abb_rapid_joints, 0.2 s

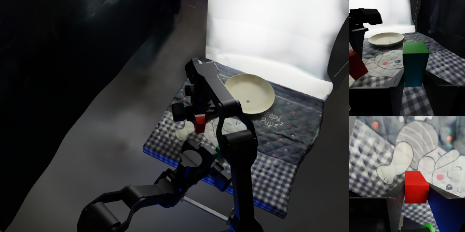R joints -2 126 107 -72 0 6, 420 -263 69, -3 0 -100, -14 -99 0, 28. L joints -61 131 73 40 3 0, 280 -284 70, 41 -86 -30, -90 -43 1, 24. Camera -123 -13 959, 55 -16 -82, -28 -96 0
T_ROB_R: MoveAbsJ [-1.7,126.1,107.0,-72.4,-0.3,6.4], vmax, fine, tool0;
T_ROB_R: g_MoveTo 27.8;
T_ROB_L: MoveAbsJ [-61.3,131.0,73.3,40.1,3.0,0.3], vmax, fine, tool0;
T_ROB_L: g_MoveTo 23.5;

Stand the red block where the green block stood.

T_ROB_R: MoveAbsJ [0.8,127.8,109.3,-73.0,-0.2,0.5], vmax, fine, tool0;
T_ROB_R: g_MoveTo 16.9;
T_ROB_L: g_MoveTo 13.5;
